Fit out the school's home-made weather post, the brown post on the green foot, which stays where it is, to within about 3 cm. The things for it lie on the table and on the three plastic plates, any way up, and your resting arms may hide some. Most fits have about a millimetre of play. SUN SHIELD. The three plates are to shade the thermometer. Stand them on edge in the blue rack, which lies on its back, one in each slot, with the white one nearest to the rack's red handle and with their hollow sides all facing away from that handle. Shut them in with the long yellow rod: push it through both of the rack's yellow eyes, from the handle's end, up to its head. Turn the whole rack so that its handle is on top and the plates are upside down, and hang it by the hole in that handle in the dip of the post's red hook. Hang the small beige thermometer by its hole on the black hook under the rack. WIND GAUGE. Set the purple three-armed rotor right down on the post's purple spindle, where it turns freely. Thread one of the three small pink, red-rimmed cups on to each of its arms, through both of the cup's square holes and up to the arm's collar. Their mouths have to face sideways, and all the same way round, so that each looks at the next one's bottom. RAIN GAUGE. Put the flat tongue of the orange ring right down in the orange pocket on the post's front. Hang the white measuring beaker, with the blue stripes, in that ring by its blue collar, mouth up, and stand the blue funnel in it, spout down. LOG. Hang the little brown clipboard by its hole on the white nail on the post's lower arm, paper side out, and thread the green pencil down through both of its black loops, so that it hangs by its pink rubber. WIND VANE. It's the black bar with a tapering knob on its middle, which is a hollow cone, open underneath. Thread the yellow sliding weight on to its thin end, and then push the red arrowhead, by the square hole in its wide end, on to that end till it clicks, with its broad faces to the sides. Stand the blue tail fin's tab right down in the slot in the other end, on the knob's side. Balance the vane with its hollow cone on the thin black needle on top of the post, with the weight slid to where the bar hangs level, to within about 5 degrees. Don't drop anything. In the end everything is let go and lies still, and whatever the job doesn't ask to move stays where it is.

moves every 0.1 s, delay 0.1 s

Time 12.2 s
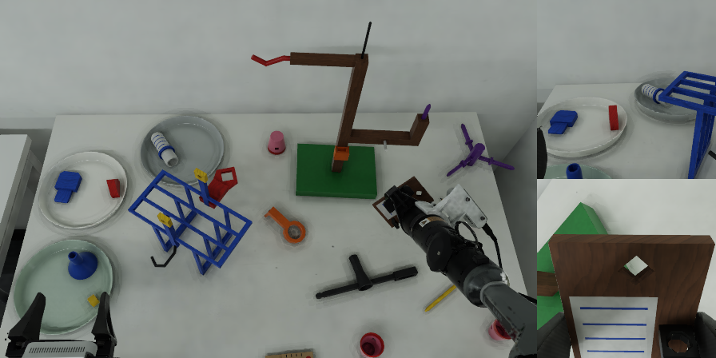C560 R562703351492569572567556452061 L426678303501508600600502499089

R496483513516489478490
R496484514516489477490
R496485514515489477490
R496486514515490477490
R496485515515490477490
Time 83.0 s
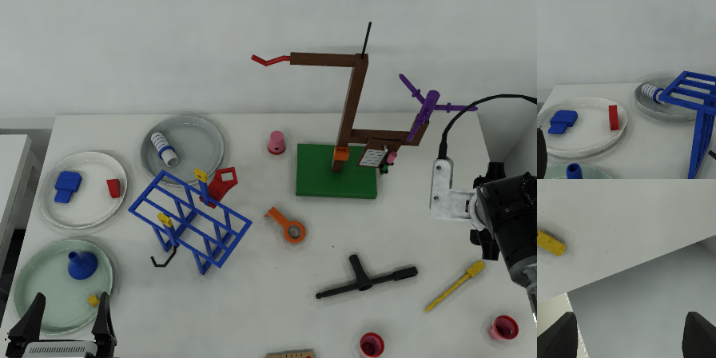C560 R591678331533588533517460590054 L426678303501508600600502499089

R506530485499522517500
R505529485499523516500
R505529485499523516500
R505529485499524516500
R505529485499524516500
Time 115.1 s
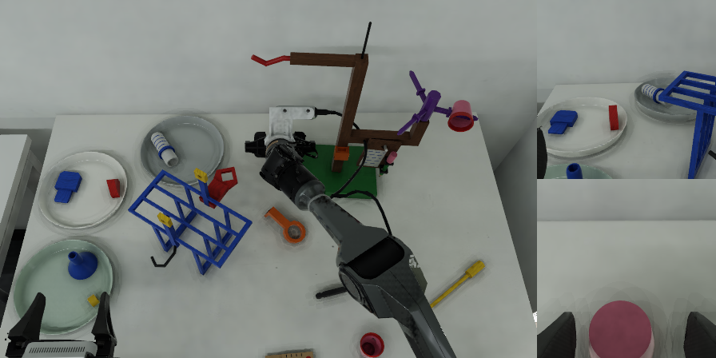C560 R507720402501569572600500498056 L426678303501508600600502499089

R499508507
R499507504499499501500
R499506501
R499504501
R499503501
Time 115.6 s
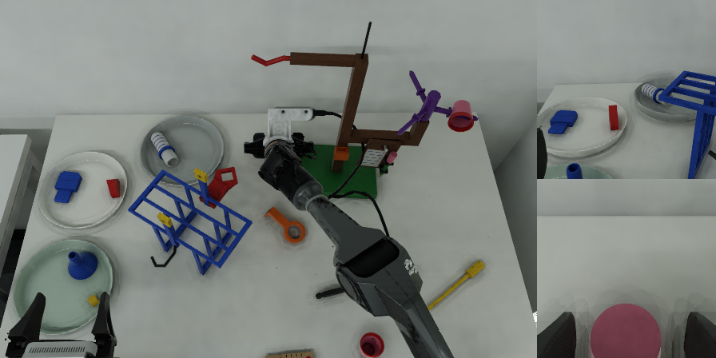C560 R507723403501570572600500498056 L426678303501508600600502499089

R499502502
R499502502
R499502502
R499502502
hold
R499499502
R499498502
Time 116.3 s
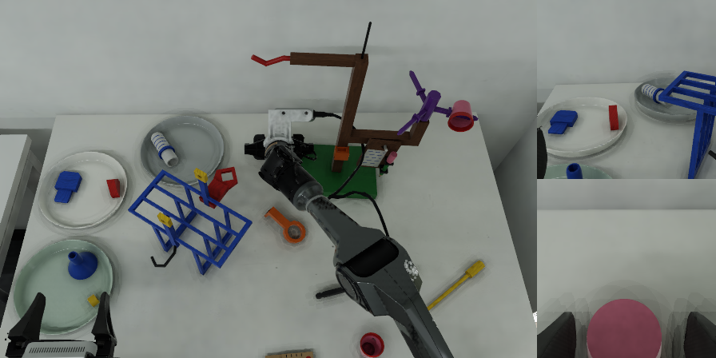C560 R507724402501570571600500498056 L426678303501508600600502499089

R499498501
R499498501
hold
hold
hold
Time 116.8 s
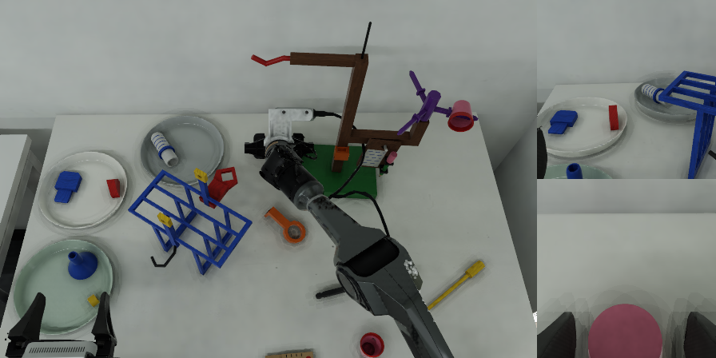C560 R507724403501570571600501498056 L426678303501508600600502499089

R500499500500500499472
R499499500500500499472
R499499500500500500484
R500501499499501500491
R501502498499501499491
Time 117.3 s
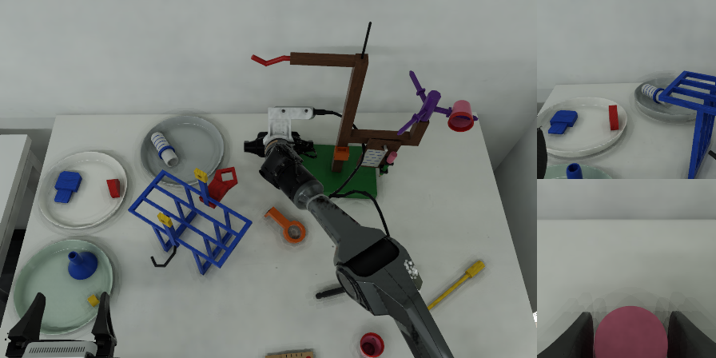C560 R506723403500569572600501499037 L426678303501508600600502499089

R501502498499500499491
hold
hold
hold
R500481499501500500490
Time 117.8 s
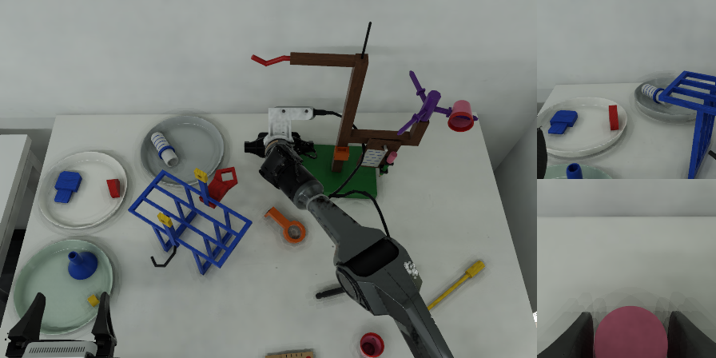C560 R507723403501570572600501499037 L426678303501508600600502499089

R499462499502500501490
R491452497503495503490
R482448495505489504490
R467448488506484510490
R455451481506482515490
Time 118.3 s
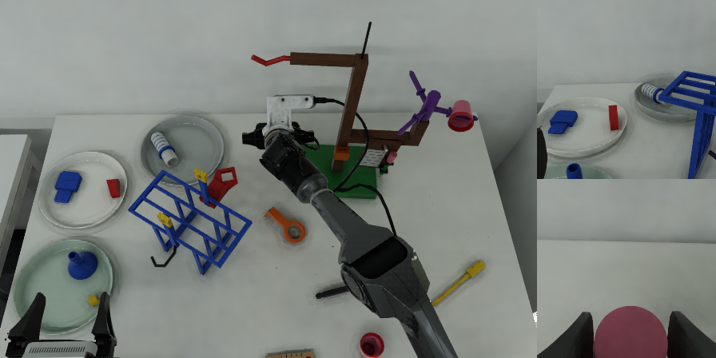C560 R504711402496569572600502504037 L426678303501508600600502499089

R450455477506485521490
R450458476505488525490
R454462476503493528490
R458466476501496529490
R466468478499499530490
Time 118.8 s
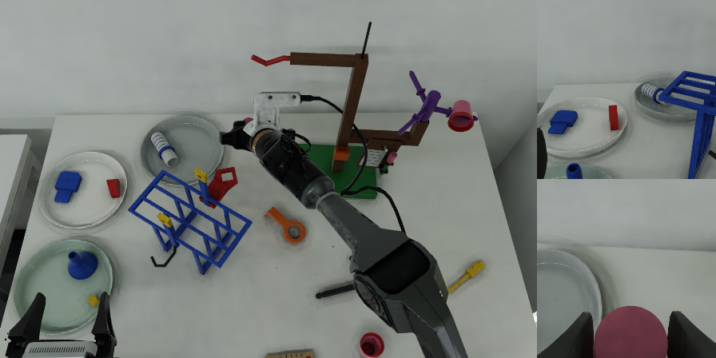C560 R488698393469562572595526519037 L426678303501508600600502499089

R470469480498500530490
R475471482498502530490
R479472484497504530490
R484474486496506530490
R489475487495507529490
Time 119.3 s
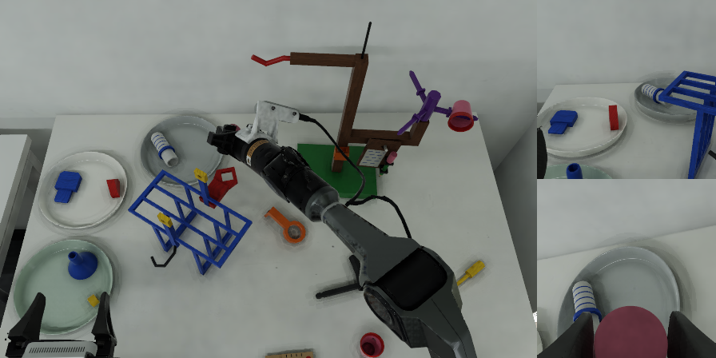C560 R480691385453554570582556512037 L426678303501508600600502499089

R496476490494508529490
R501477492494509529490
R509477494495511528490
R516477496495512528490
R524476496497514527490
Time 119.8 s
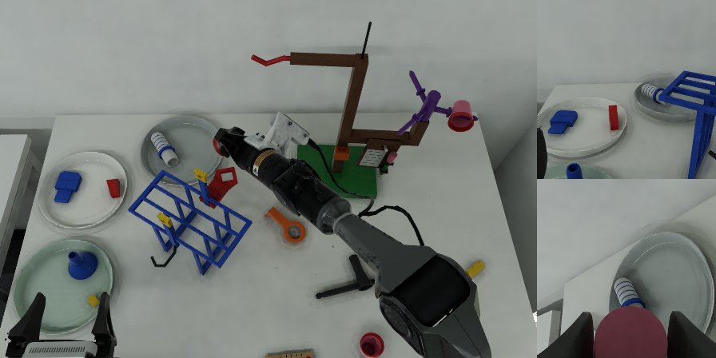C560 R482687379448547571563578495037 L426678303501508600600502499089

R528476495498516527490
R534476494501517525490
R539477495502518523490
R531481499504514517490
R533482500505514516490
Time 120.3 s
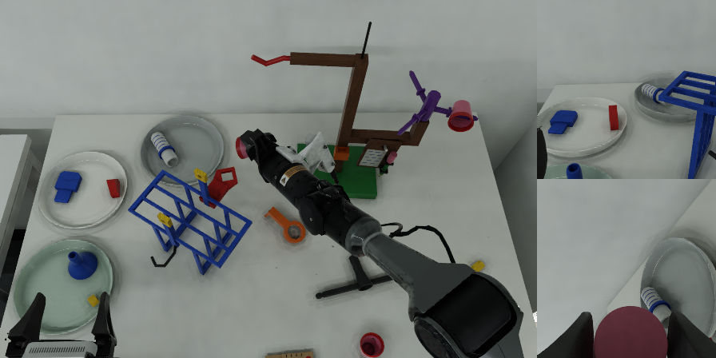C560 R493681372450537578536591480037 L426678303501508600600502499089

R537483498506515515490
R538485498506515514490
R541485498507516513490
R544485497508517513490
R545487497508517512490
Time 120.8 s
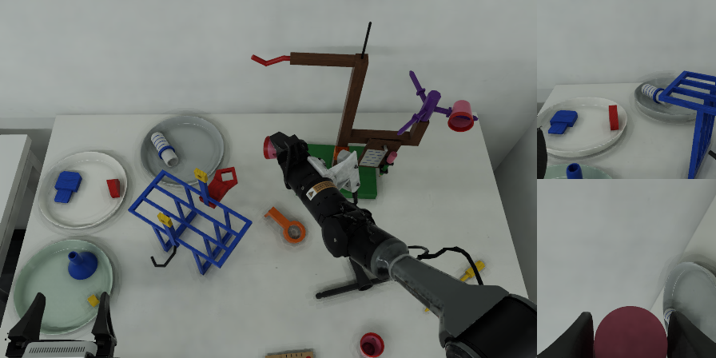C560 R506675368458528587519596479037 L426678303501508600600502499089

R546488497509518510490
R548488496510518508490
R547490496511518506490
R549490496511518505490
R550491496511519504490
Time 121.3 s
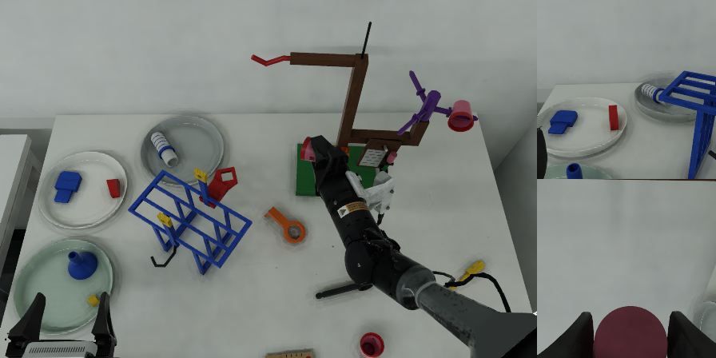C560 R522670362473516595505599485037 L426678303501508600600502499089

R548492496510518503490
R546494498510518502490
R542496500509517501490
R538497501509516499490
R527500502507512498490
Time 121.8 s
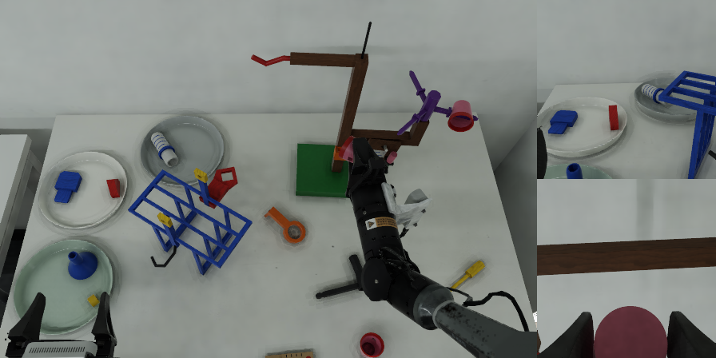C560 R538665359492504600497600495037 L426678303501508600600502499089

R522504505505510497490
R520508507503509497490
R520511507503509497490
R517512507502508497490
R513512509501506497490
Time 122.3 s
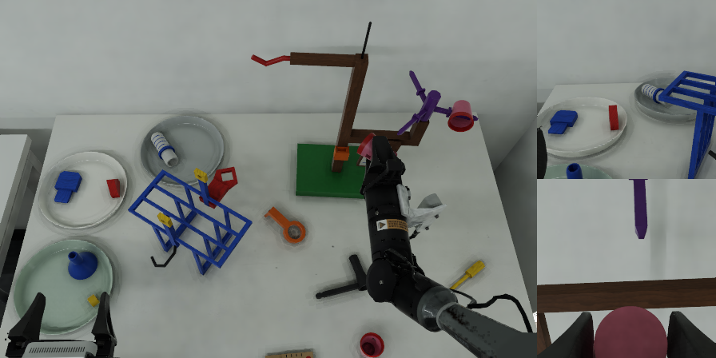C560 R545664359501500600495600500037 L426678303501508600600502499089

R511511511501504496490
R510510513501503496490
R507509514501502496490
R504508514500501496490
R502509511500501496490
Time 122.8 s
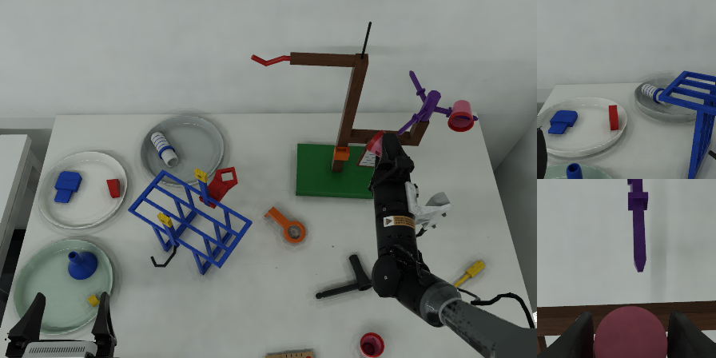C560 R549664361504499600495600501037 L426678303501508600600502499089

R501509509500501496490
R501509508501502497490
R501509508501502497490
R501509508501502497490
R501509507501502497490
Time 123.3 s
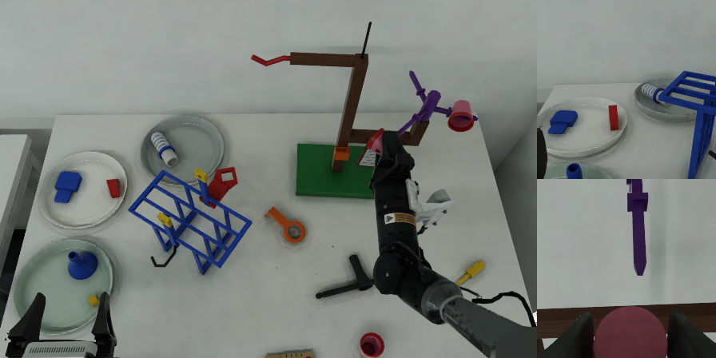C560 R549665362503500600496600500037 L426678303501508600600502499089

R502506505502502497490
R502501503502502498490
R502498502
R501498501
hold
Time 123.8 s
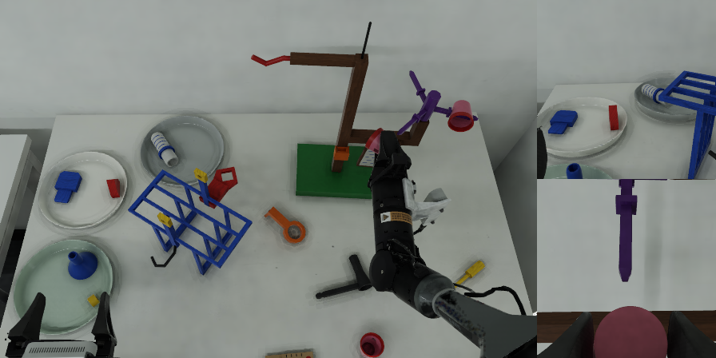C560 R549666363505499600498600501037 L426678303501508600600502499089

hold
hold
R504498498500500501490
R508496497501500502490
R508497499
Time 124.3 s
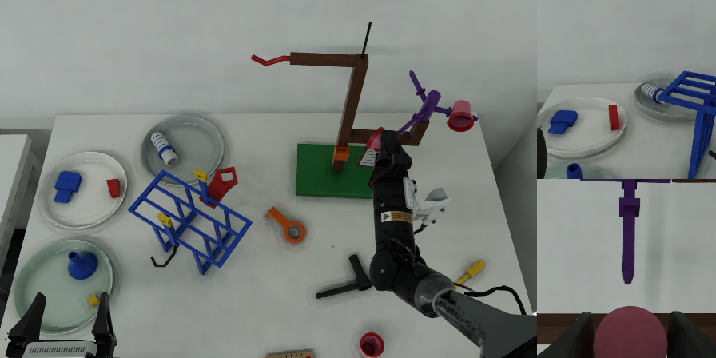C560 R550666364505499600499600501037 L426678303501508600600502499089

R505499502
R503501504
R501502504
R499502503
R498501501
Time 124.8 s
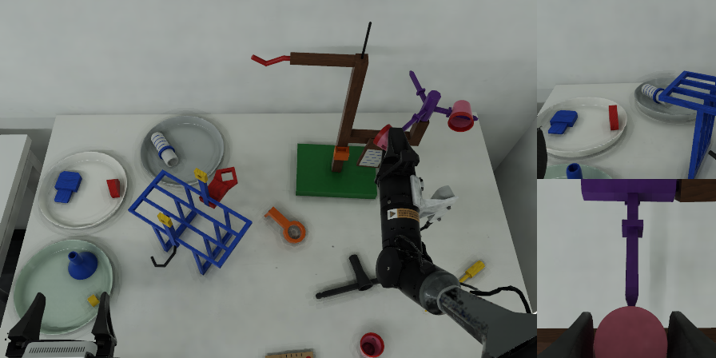C560 R552666365506498600498600502037 L426678303501508600600502499089

R498501500
hold
hold
R500501501
R501501503
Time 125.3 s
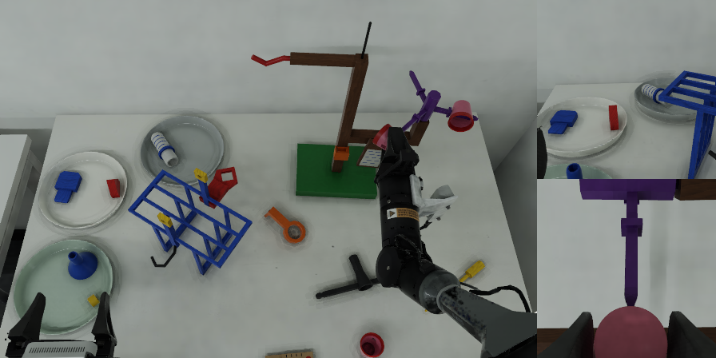C560 R552666365506497600498600503037 L426678303501508600600502499089

R503501504
R503501504
R503501504
R503501504
R504502504
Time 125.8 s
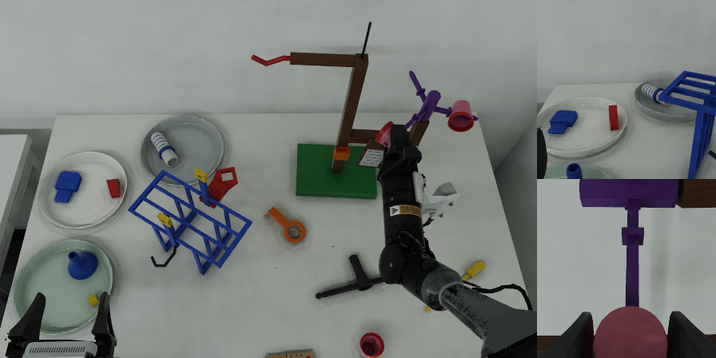C560 R554666366505498600497600503037 L426678303501508600600502499089

R505501505
R505501505
R505501506
R504501505
R505500505
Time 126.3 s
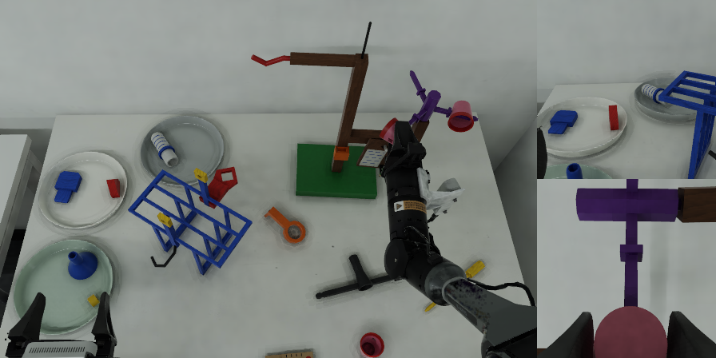C560 R556666368505498600497600503037 L426678303501508600600502499089

R506500505
R505500505
R505500505
R505500505
R505500504
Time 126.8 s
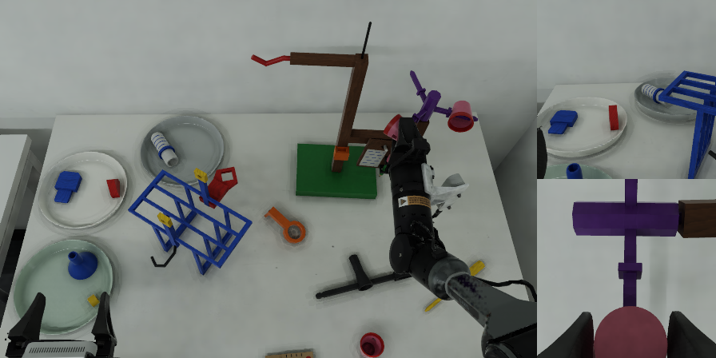C560 R558666370505498600498600502037 L426678303501508600600502499089

R506500505
R506500505
R506499505
R506499505
R506499505
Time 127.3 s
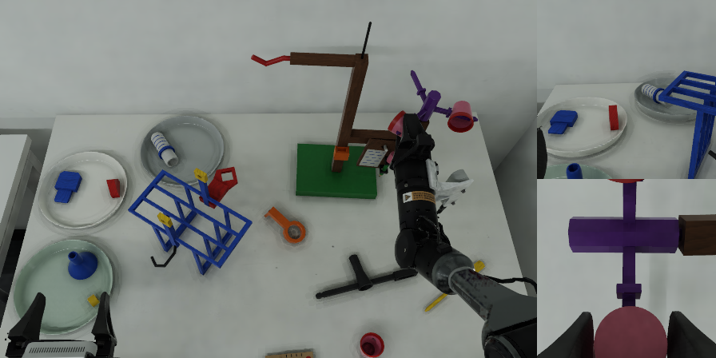C560 R560666372505498600498600502037 L426678303501508600600502499089

R505499504
R504499502
R502499501
hold
hold
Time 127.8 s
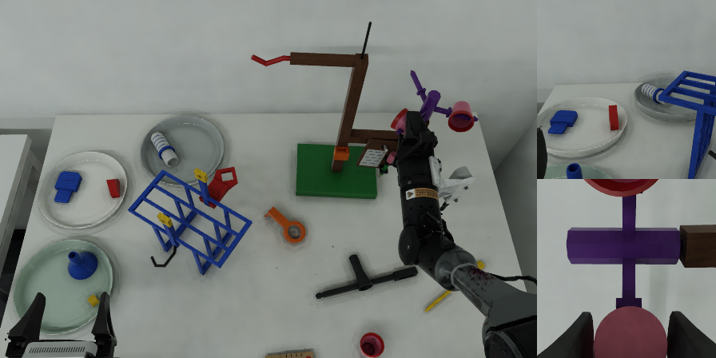C560 R561666373505498600498600502037 L426678303501508600600502499089

hold
hold
R500500500500500500490
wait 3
R500500500500500500514
R500500500500500500512
R500500500500500500508
hold
hold
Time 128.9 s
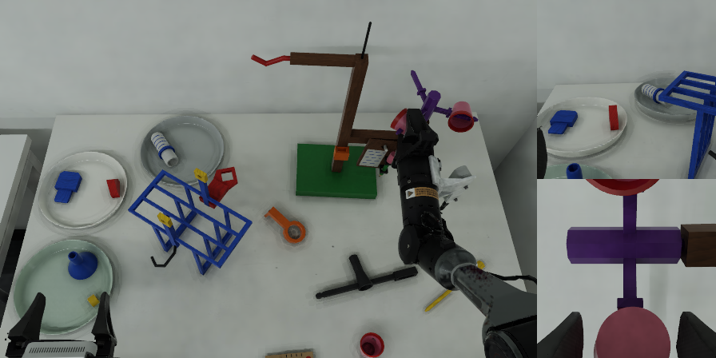C560 R561666374504498600497600502048 L426678303501508600600502499089

hold
R499498490
R498497483502500500500
R497495479
R497494479
R498495482
R499496485
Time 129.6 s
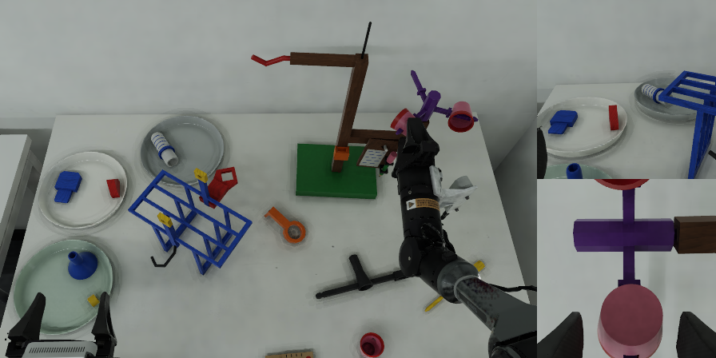C560 R560666368504498600497600502048 L426678303501508600600502499089

R499498487
R499498489
R500499490500500499500
R500501490
R500503490
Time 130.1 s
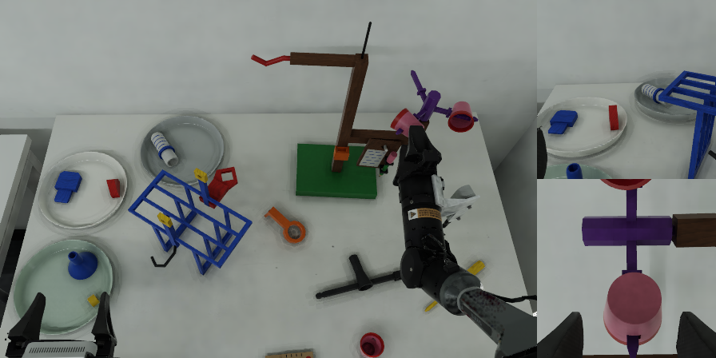C560 R560666364504498600497600503048 L426678303501508600600502499089

R499504493
R499501495
R499498496
R499498497
R499499497
R499499497
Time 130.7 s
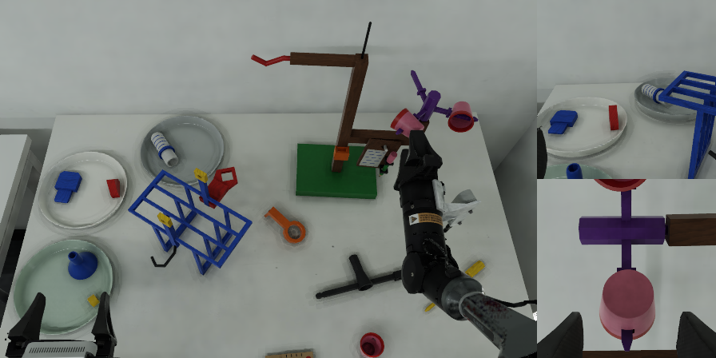C560 R561667363504498600497600502048 L426678303501508600600502499089

R499499498
hold
hold
hold
hold
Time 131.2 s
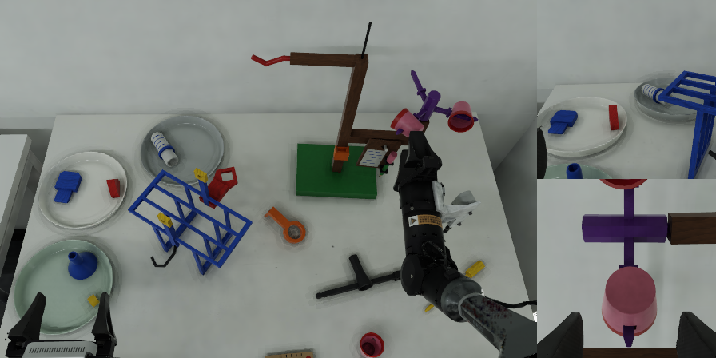C560 R560667362504498600498600503048 L426678303501508600600502499089

R502500501498500498500
R503500502497499496500
R503500502496499496500
R502499503497499496500
R500498502497498495500
R499498502498498495500
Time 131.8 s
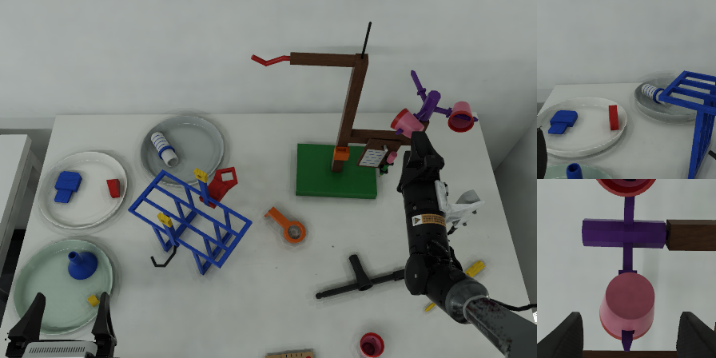C560 R561666362504500600501600500048 L426678303501508600600502499089

R499499502497498495500
R499499502497498495500
R499499502497498494500
R499499502497498494500
R500499502497498494500
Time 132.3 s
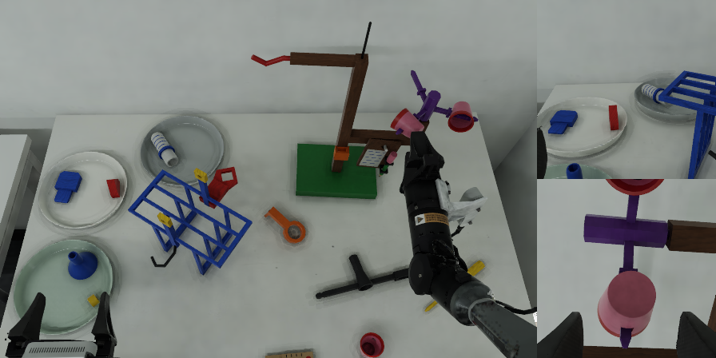C560 R561666362502503600508600497048 L426678303501508600600502499089

R500499501497498494500
R500499501496498494500
R500499501496498493500
R500500501496498493500
R501500501496498492500
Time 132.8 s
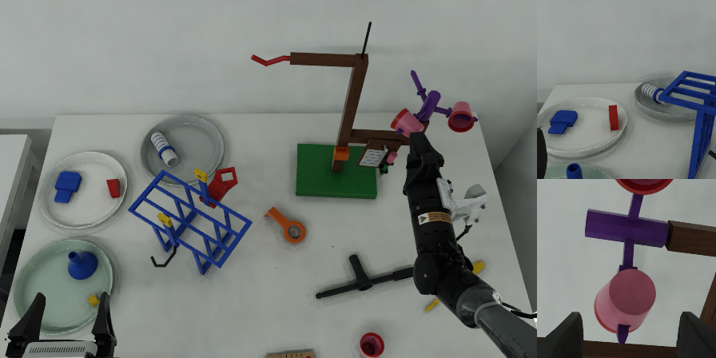C560 R561666361501507600515599493048 L426678303501508600600502499089

R501499501496497492495
R501499501496497492495
R501499501496497492494
R501499501496497492500
R502499501495498491494
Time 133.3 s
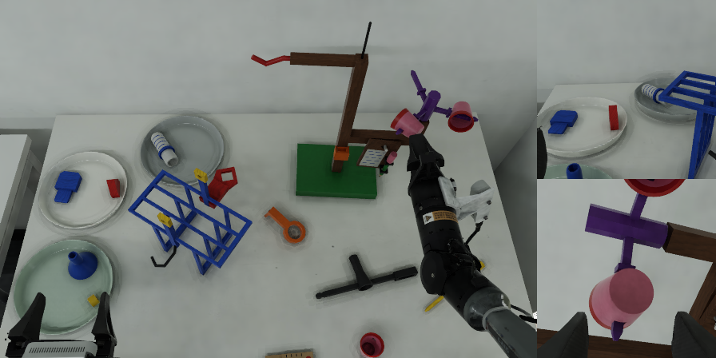C560 R562666360498512599525596489042 L426678303501508600600502499089

R502499501495498491500
R502499501495497490494
R503499501495498491500
R503499501494497490493
R503499500494497489495
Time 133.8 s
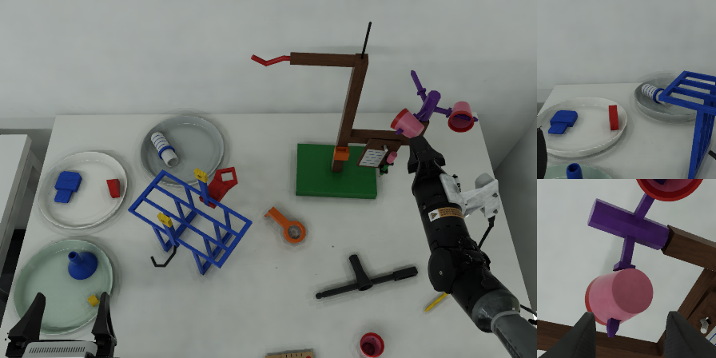C560 R562666359497518598537591485033 L426678303501508600600502499089

R504499500494497489493
R504499501494496488495
R505498501493496487491
R505498501493496486493
R504498501493496486491
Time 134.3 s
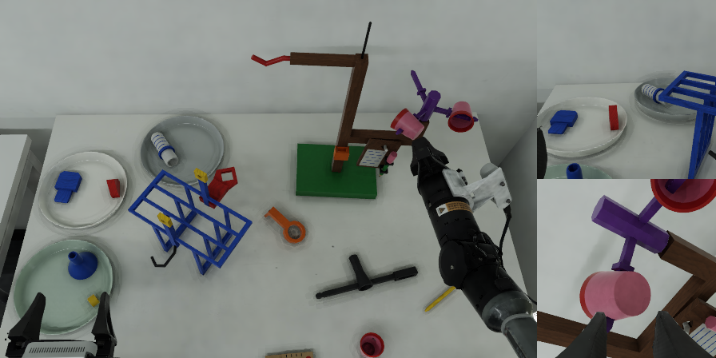C560 R563665359495526596552583481022 L426678303501508600600502499089

R505499501493496487494
R505499501492496488492
R506499501492496489495
R505499501492496489495
R505499501493496490500
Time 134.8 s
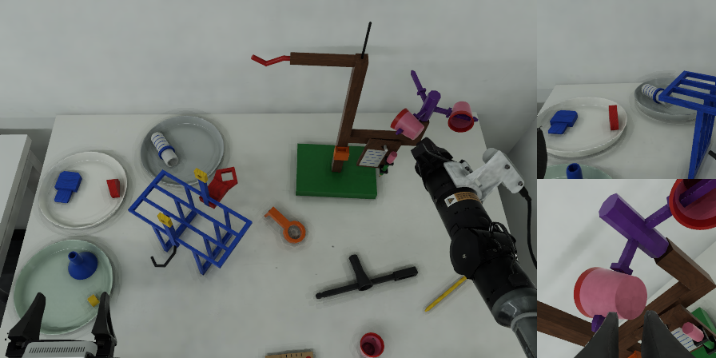C560 R565663358493535594569570479010 L426678303501508600600502499089

R505503502492496489500
R505506503491496489500
R506507503491496489493
R506508503491497489493
R506508503491497490500
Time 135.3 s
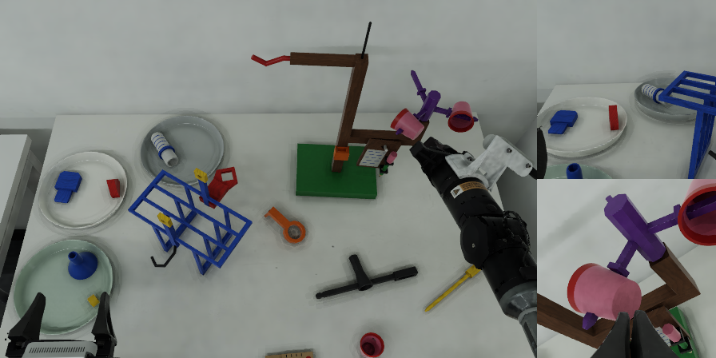C560 R566663358493543590580556480000 L426678303501508600600502499089

R506507503491497491500
R506506503491497492500
R506506502491497491500
R506506502492497492500
R506506502492497492500
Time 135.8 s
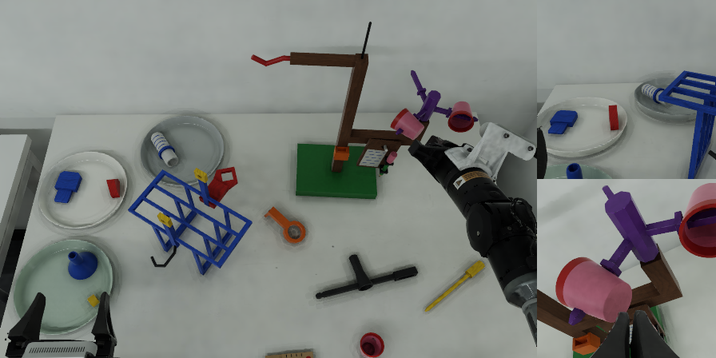C560 R567662359494550586589542482000 L426678303501508600600502499089

R507506502492497492500
R506506502492497492500
R506506501492497492500
R506506501492497493500
R506507501492497493500
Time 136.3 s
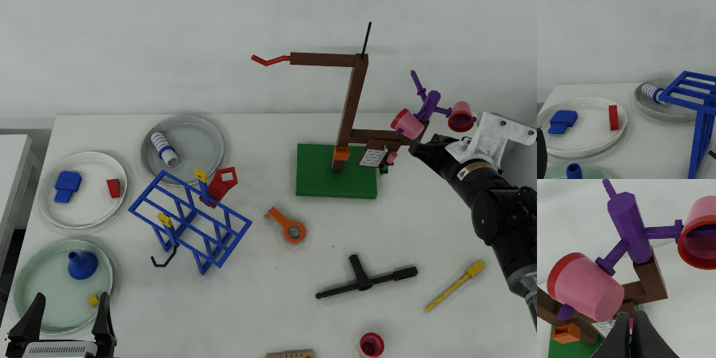C560 R569662359495556583594530485000 L426678303501508600600502499089

R506507501492497494500
R505507501492497494500
R505507501492497495500
R504507501493498495500
R505507501493498495500
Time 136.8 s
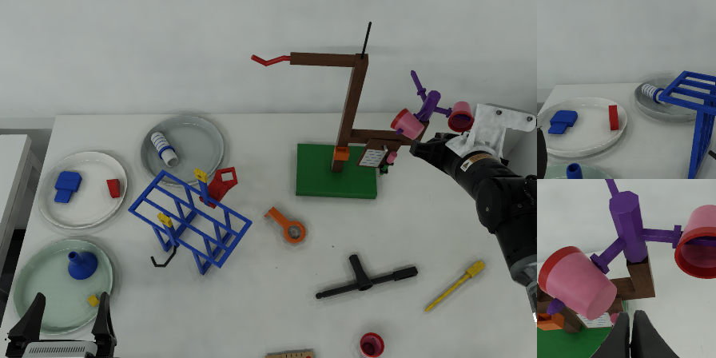C560 R570661359496561579598519490000 L426678303501508600600502499089

R504507501493498496500
R504507501493498496500
R504508500493498496500
R504508500493498496500
R504508500493498497500
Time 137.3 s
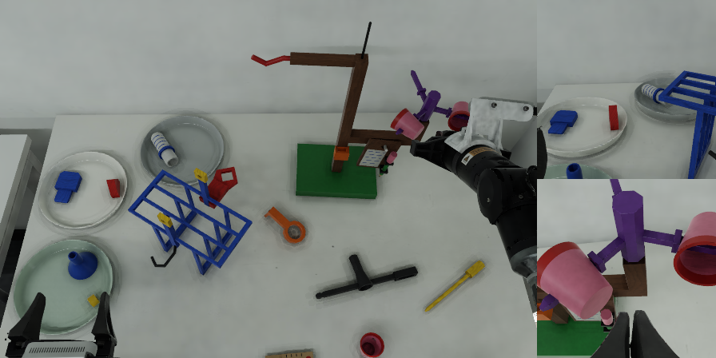C560 R570661360497564576599511495000 L426678303501508600600502499089

R505507500493499497500
R505507500493499497500
R504507500493499497500
R504508500493499497500
R504508499493498497500
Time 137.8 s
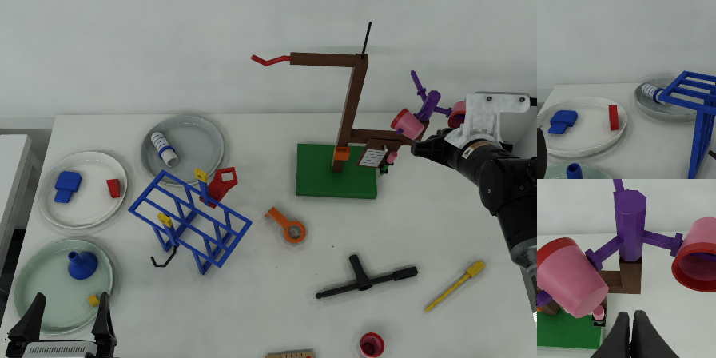C560 R571661361498567574600504499000 L426678303501508600600502499089

R504510498493498497500
R504511498492498497500
R500514503494499499500
R498515507495500500500
R496515509497500501500
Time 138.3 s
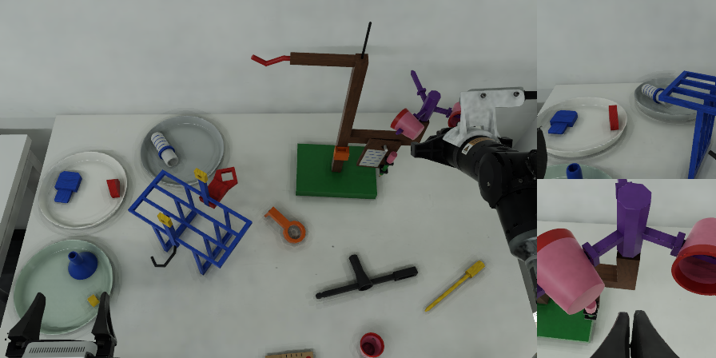C560 R571663361499570571600499503000 L426678303501508600600502499089

R495512510
R496510509
R497509508498501503500
R498509508499501503500
R498508508499501503500
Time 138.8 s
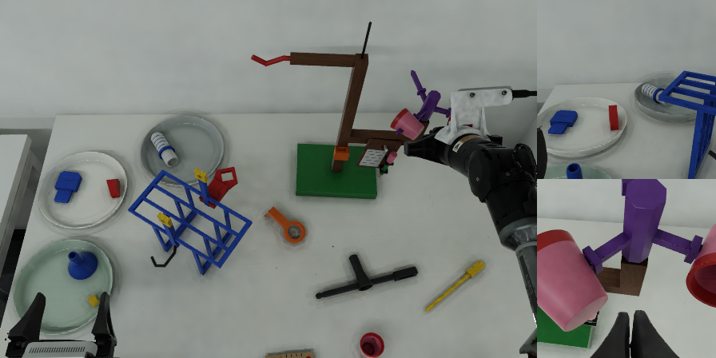C560 R571667365498571571600498505000 L426678303501508600600502499089

R497507507499501503500
R498506504498502503500
R498504502498502504500
R497502500498502504500
R498501500499502503500
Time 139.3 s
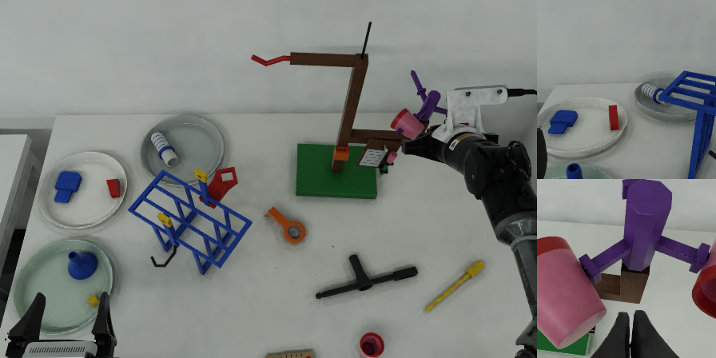C560 R570669367498570571600497505000 L426678303501508600600502499089

R498502500499502503500
R498502500498502504500
R499502500498501503500
hold
R500502498
R501502498
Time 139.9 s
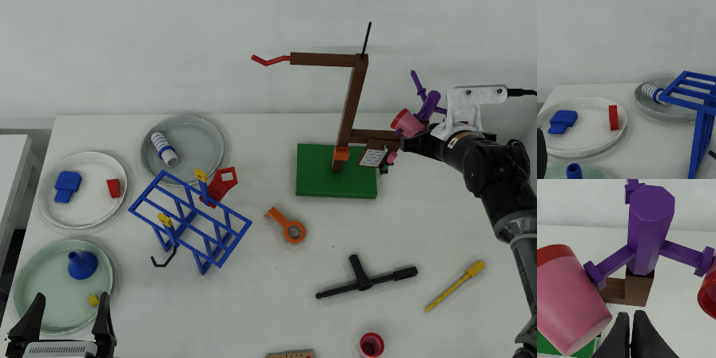C560 R570669367497570571600500504000 L426678303501508600600502499089

R501501499
R502501499
hold
hold
hold
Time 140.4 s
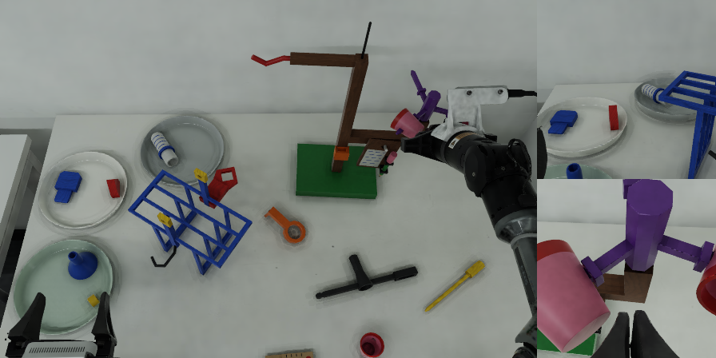C560 R570669367497571570600501503000 L426678303501508600600502499089

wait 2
R494500501
R488500502500501499500
R483502503
R481502504499500499500
R482501507
R483499510
